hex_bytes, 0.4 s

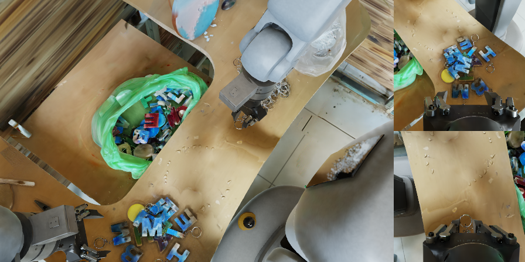R 105 882 331, -6 100 -6, -69 0 73, 24. L -189 815 63, 33 94 9, 28 -1 -96, 70. Camera 949, 0 94 33, 100 0 0

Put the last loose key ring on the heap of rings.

7308887C58037FD80EFFF800800800800800800524
